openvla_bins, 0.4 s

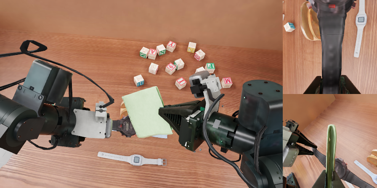R 51 35 493, -79 -25 56, 61 -30 73, 5. L -124 71 580, 37 17 92, -7 99 -15, 17. Camera 805, 2 -50 -87

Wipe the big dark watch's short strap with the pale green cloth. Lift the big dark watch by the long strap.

128 128 128 128 128 128 0 128 128 128 128 128 128 0
